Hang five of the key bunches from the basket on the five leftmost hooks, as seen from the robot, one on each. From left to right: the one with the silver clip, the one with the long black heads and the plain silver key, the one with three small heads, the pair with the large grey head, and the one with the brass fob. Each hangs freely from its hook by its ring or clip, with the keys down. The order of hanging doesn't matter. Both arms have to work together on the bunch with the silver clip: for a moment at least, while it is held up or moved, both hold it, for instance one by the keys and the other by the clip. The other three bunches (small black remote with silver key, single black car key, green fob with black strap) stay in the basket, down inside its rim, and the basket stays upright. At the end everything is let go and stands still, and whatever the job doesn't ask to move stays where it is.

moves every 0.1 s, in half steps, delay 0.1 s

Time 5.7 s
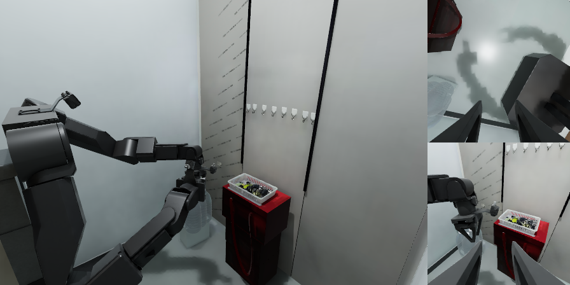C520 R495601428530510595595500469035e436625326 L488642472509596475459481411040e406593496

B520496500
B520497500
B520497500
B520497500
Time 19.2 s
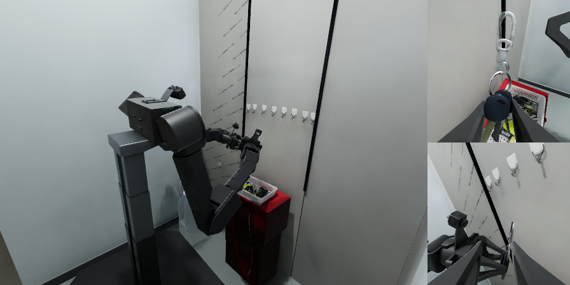C520 R552588514514479597593537494035e507636411 L551608529590527466465502407032e433603563

R494500518 L491494508495498494490
R494500518 L492488504494500488490
R494498521 L490490510494498491490
R494498521 L489496511496498492490
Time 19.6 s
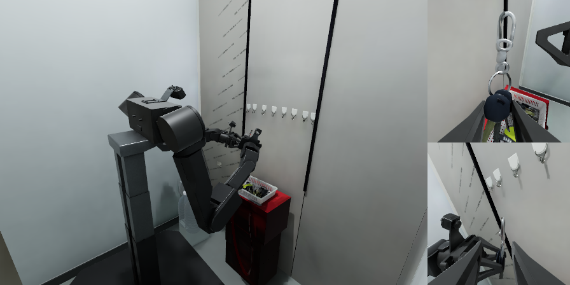C520 R552588516514478597593537495035e508636412 L549606530592522467465502406032e430604563

R495498519 L491490508496498489490
R494500518 L491492508494498491490
R492500517 L494496505495500494490
R493500515 L496502505
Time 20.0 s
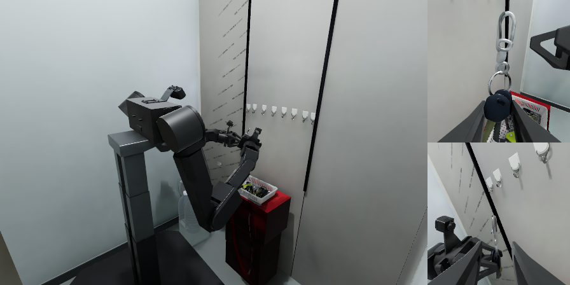C520 R552588517514478597593537495035e508636414 L548604532593514466466502406031e428604563

R494500511 L499502504
R494500511 L499504504
R493500510 L499504504
R493500510 L499504502
R494498508 L500504503
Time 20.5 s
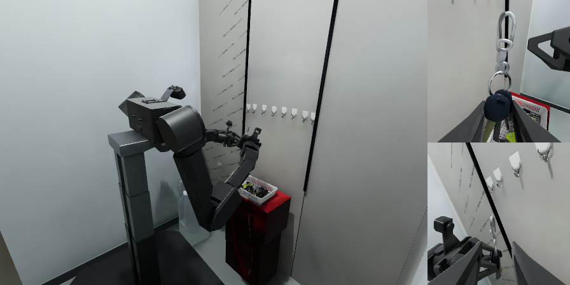C520 R551588518513478597593537496035e508636415 L548604532593514466466501406031e427605563

R499500504
hold
hold
hold
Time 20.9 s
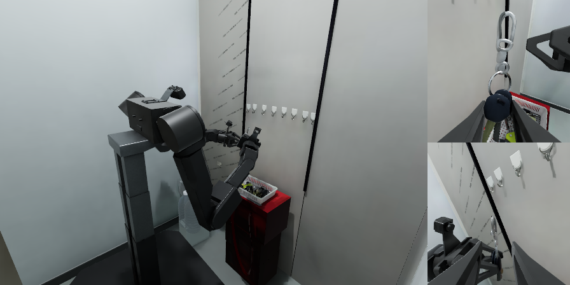C520 R551588519513478597593537496035e509635416 L548604532593513466466501406031e427605563

hold
R500492520
R499486534
R498484529
R500490523500498500495
R504498521499500502495
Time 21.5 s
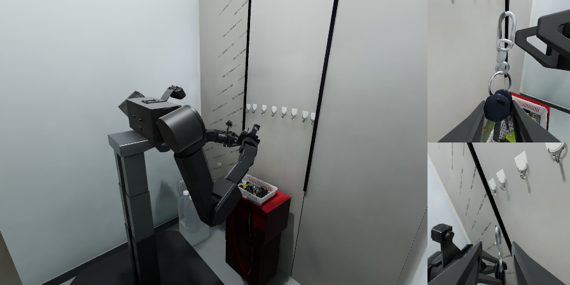C520 R551585524513478597593537496033e510635421 L548604532593513466466501406031e427605563

R503494522e520490510
R499494517e520492503
R500498513498498499495
R510502507498500499495
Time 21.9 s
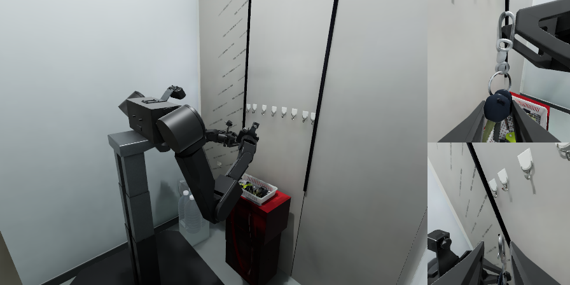C520 R551584529513477597592538497028e512633424 L548604532593513466466501406031e427605563

R508502509497500500492
R507502510497500500495
R506498509
R505502504498502499490e515494494
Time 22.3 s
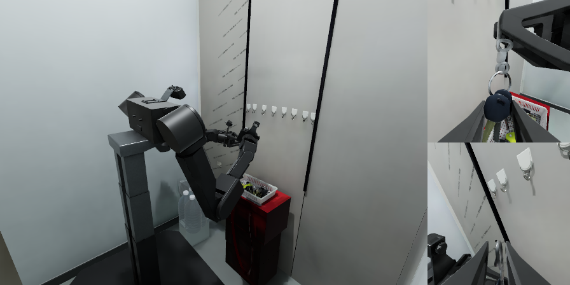C520 R552583531513478597593538496020e514633425 L548604532593513466466501406031e427605563

R503502500500502500495e512496491
R500502497498498499493
R502502494498498499494
R504500495500500497495
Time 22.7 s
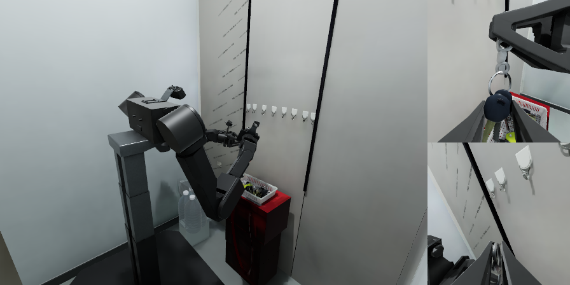C520 R552584531514478597592538496009e515632425 L547604532593513466466501406031e427605563

R502500497500500500495
R501500498500500500495
R500498497500500500495
R498500499500500500505
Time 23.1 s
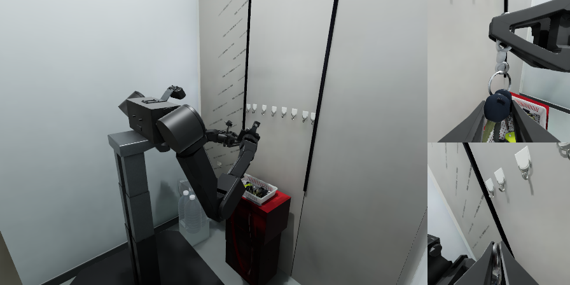C520 R553584531514479597593538495008e516632424 L547604532593513466465501406031e427605563

hold
hold
hold
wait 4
R498502499500500500515
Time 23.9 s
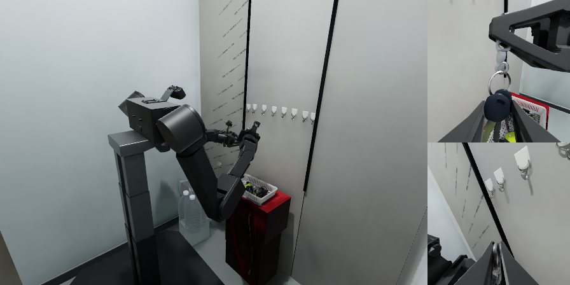C520 R553584531514479597592538495008e516632424 L547604532593513466465501406031e427605563

R498502496500500500515
R496508469500500500510
R495516438
R496518436
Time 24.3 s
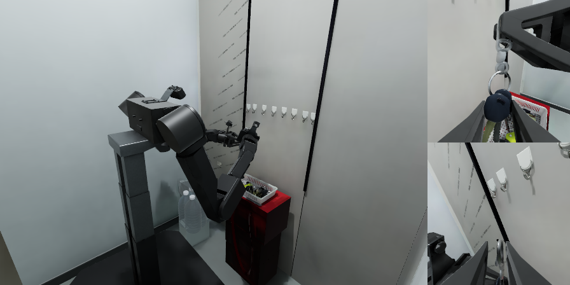C520 R550585527512478597593537497021e515632420 L547604532593513466466501406031e427605563

R507528445484502501500
R509532449474500498500
R512534451469502494500 L496494512501488498490
R514542463465502496500 L493490522500476497490
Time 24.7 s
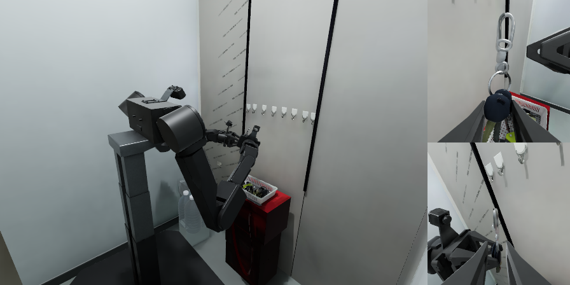C520 R551593518511497599593535491021e516633410 L548604535595514471470501404031e426606562

R511534473466500494500 L485486513499474494490
R511532476466500494500 L484482508501476496490
R509532479466500494500 L487478507499476494490
R510526480466498492500 L491474508499476492490
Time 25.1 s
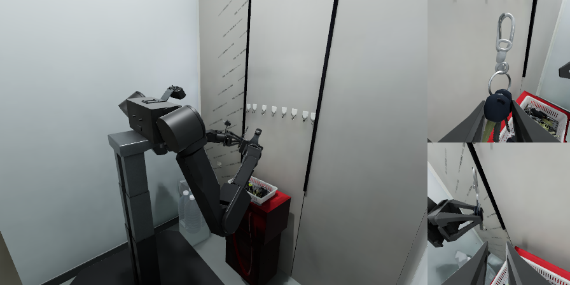C520 R553604513510524597593531483021e520630404 L546603541599513493492503400031e423609559

R510524480467498490500 L490478507498476493490
R515526481467500490500 L488480509499476494490
R511530483466498492500 L488478509500476493490
R512528484466498492500 L490480510498476493490
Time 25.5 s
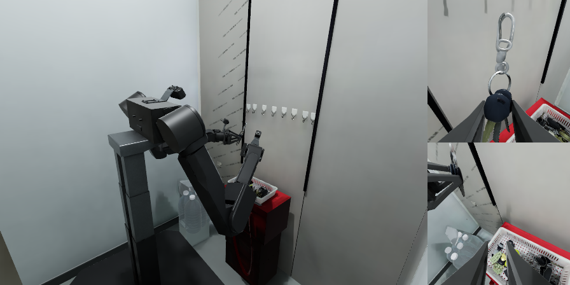C520 R553612509508548587595523478021e526627402 L544600546599510514513504401031e424614555

R516530482465500493500 L490482510498476493490
R516532482465500493500 L490480513499474494490
R516534482466498492500 L490482513498474493490
R519538482465500493500e546464495 L492480511499476492490e520528465
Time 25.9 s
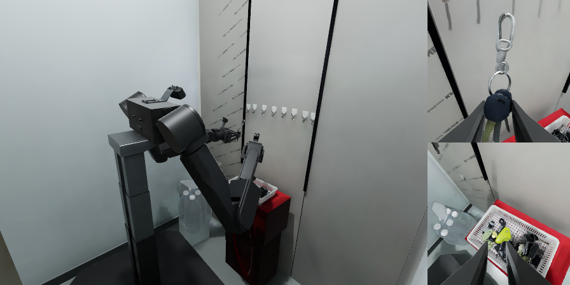C520 R554619504509569572596513477021e533622402 L542598552594507534534504406031e426618550

R520542480464502495500e552460497 L490486513498476496490
R519540479460498492500 L489486517496474495490
R514548491462500496508 L491484518499474494490
R510554503464502500508 L492488517499474494490
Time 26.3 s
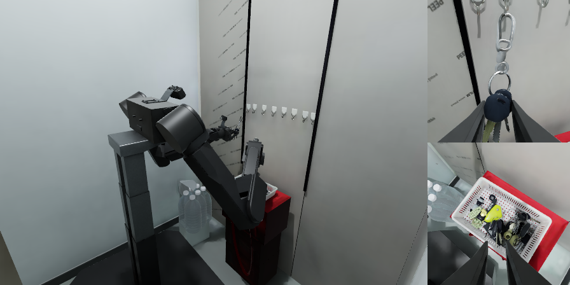C520 R556629500510586551597503475024e540616403 L539595557585504552552503415031e431622545

R506562512466506504511e538468539 L503490520498476496490
R498558526474506505508e539466545 L510492520498482499490
R497548520476502502505 L513492523498486499490
R503540515482506504512 L516480522501492498490
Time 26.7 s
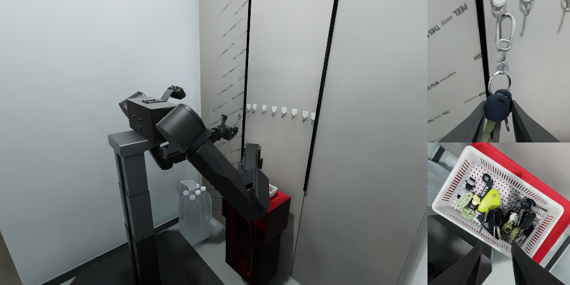C520 R556641501509595531596500471035e546611410 L539594560577503564564501423031e435623542

R497532520486504505511e520478533 L519480517
R499522522490502503506e528468529 L518482516
R505512514493500500500 L515486514
R510514503492504501500 L513488510
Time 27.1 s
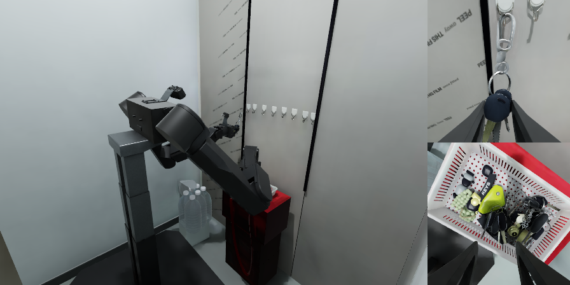C520 R555646505507597523595500470045e549608415 L541592562576503565565501424031e438622542

R504516505493502502500e519476515 L513488510
R504512511494502501500e525466519 L513488510
R510506507492500497500 L513486510
R512510504494504501500 L513488510
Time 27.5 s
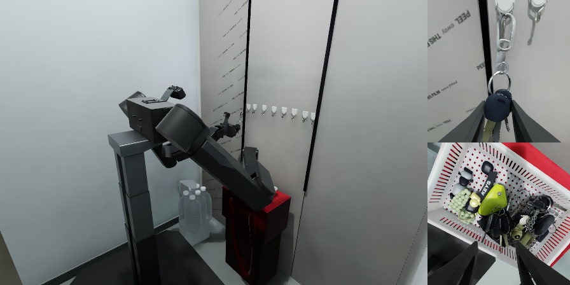C520 R554649506506598518595500470045e551605418 L542591564576503565565502424031e439621543

R505508504 L511490506
R504500505e518476509 L508490506
R501496508e517474508 L506490505
R512492501499500494500 L505490504
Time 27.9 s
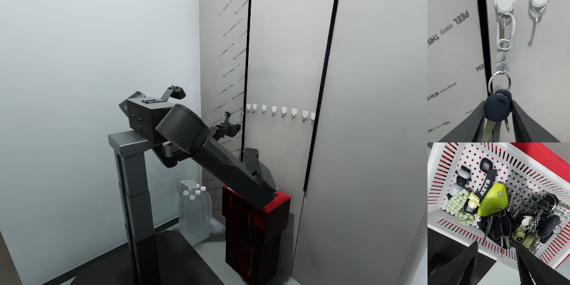C520 R553651506503599516595501470045e553603419 L543591564576503565565502424031e440621543

R512494501 L505488504
R508492503 L506490502
R508494503 L505492504
R506496502
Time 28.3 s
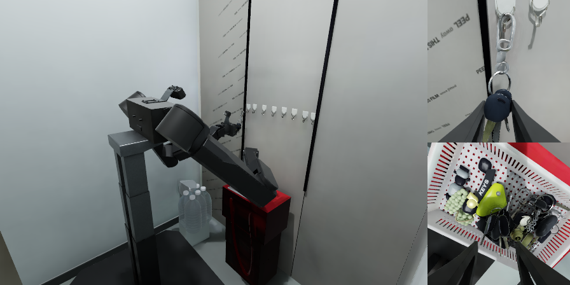C520 R554651506504599516595501468045e554602420 L544590564576503565565501424031e441620543

R504496501
R504496501
R503498502
R502498501
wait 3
R498514506500508500500 L510498507
R494532511500516500500 L519498515
R486544512499514502500 L523498520
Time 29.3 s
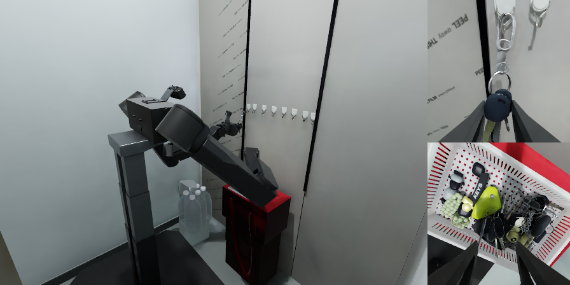C520 R557651506509598517592499461045e553602420 L546589566576502565565501424031e442620544

R473550512498510506500e492506527 L521500519
R475546503495506506500e500496520 L518504516
R485538496493498502500 L513502513
R498522503 L511504511
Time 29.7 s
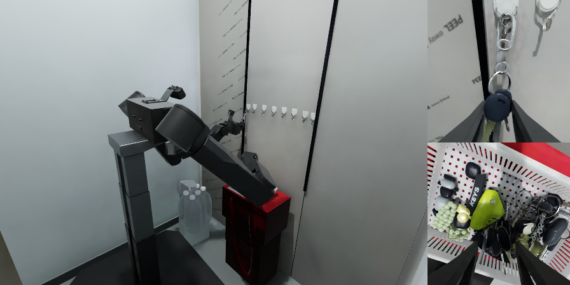C520 R555658508508598516590500456045e553602423 L549589569576503565565501424031e445618545

R495522504 L511502511
R492524504e505490514 L507502508
R489526504e505490516
R493518500494496501500
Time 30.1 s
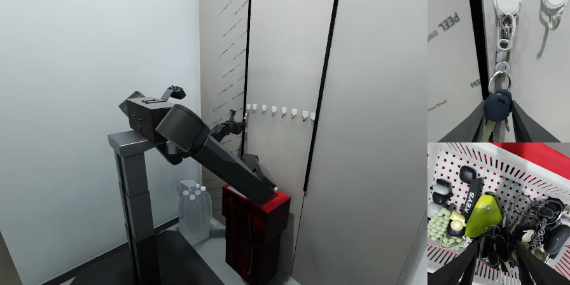C520 R556661509508598517590500457045e553602424 L551589570576503565565501424031e446617545

R493510500
R487508500498498503460
R487508500499498502460
R487508500499498502466
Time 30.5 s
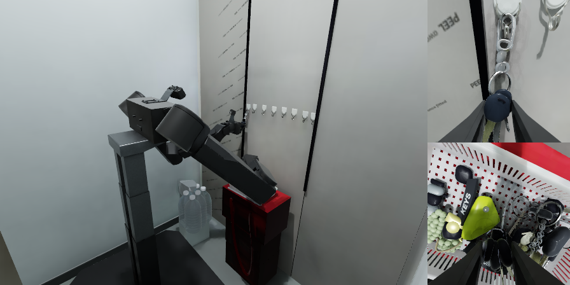C520 R557661508509598516590499456034e554601424 L551589570576503565565501424031e446617545

R486508502498498503467
R487508500498498503467
R491502506
R495496506
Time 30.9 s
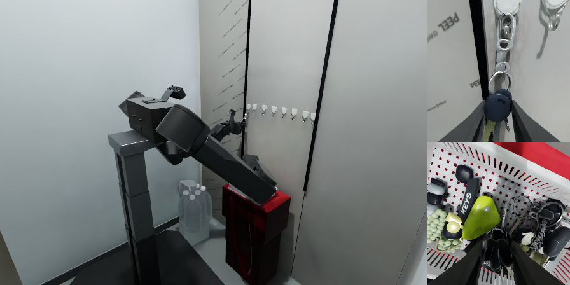C520 R556661508508598516590499456034e554600425 L551589570576503565565501424031e446617545

R499484512
R505472514
R509454514e520466510
R507446510e525460507
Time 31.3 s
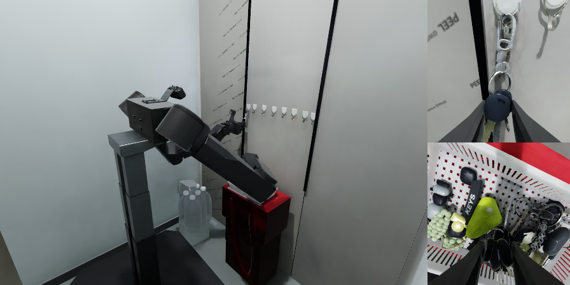C520 R556658510506599515590501456034e555598426 L551589570576503565565501424031e446617545

R510446507
R506468499
R506478495
R506476495e517468498
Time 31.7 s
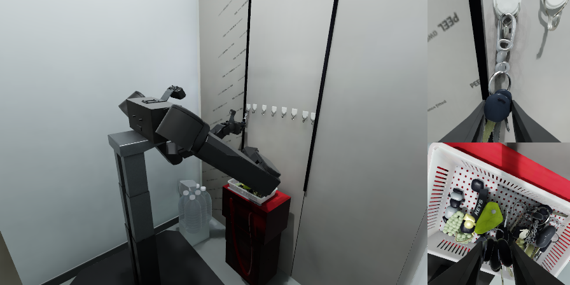C520 R556652511507599515590500457034e558593428 L551589570576503565565501424031e446617545

R508470499e520462500
R514468501502498494490
R506476499
R502480497
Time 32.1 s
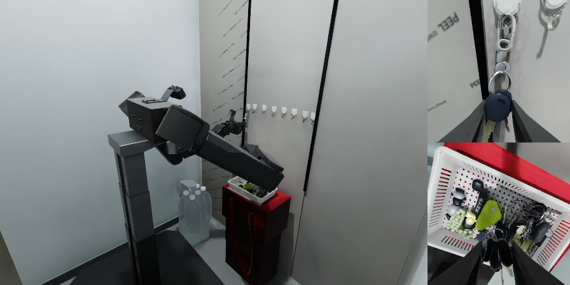C520 R556648512507599515590500457034e560588429 L551589570576503565565501424031e446617545

R507476498e516466499
R508476499e517460501
R514478498502498494490
R507490498
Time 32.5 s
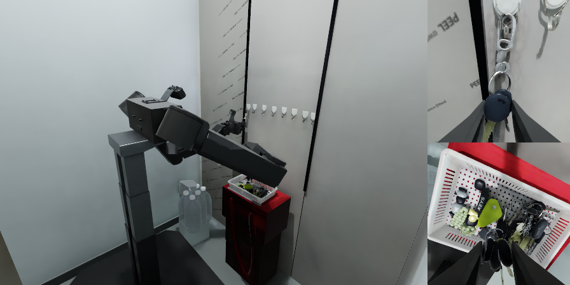C520 R556646512507599515590500457034e561585429 L551589570576503565565501424031e446617545

R502498494
R502496494
R502498494
R502498494
R502498497
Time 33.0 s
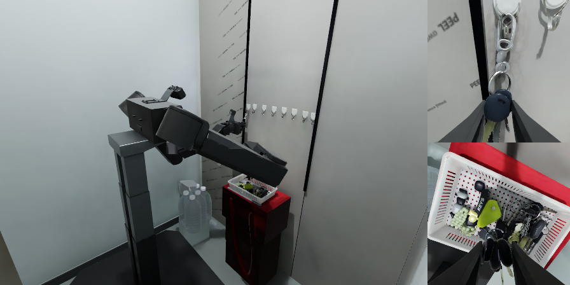C520 R557645511507599515590500457034e562584429 L551589570576503565565501424031e446617545

hold
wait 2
R499472514510504493490 L500504500
R498446529518508486490 L500508500
R495446529518502486490 L500510500
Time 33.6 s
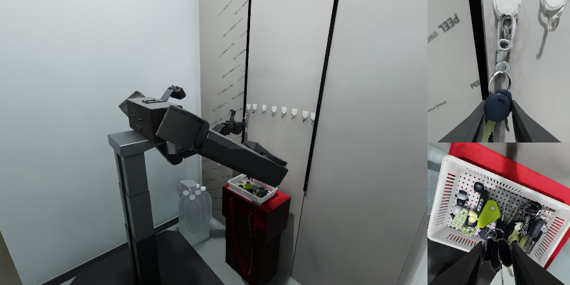C520 R557642512511597519588499453034e562584429 L551589570576502565565501424031e446617545

R495436536521502486490 L500514500
R498428542523506483490e506474522 L500516500
R494436538518502486490e506472522 L498518499
R490434540517500485490 L498520499
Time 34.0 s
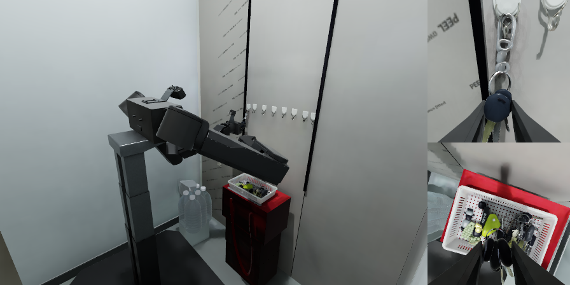C520 R558630518522592531586497449034e563582430 L551590570576501565565501424031e446618545

R483440542521502483490 L498520499
R482450537518500486490 L498518499
R484442538518500486490 L498516499497498500514
R490432540522504481490 L498512499497498500513
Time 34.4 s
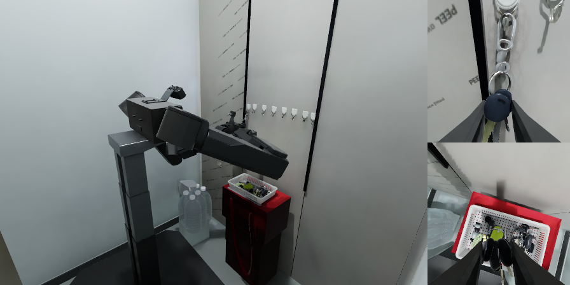C520 R557621523532586540583495444034e563579434 L551591570576501565565501424031e446618544

R486442537518500486490 L500510497499500502512
R482442539518500486490 L497510500
R490436540521504483490 L496510502
R486442537518500486490 L498510503
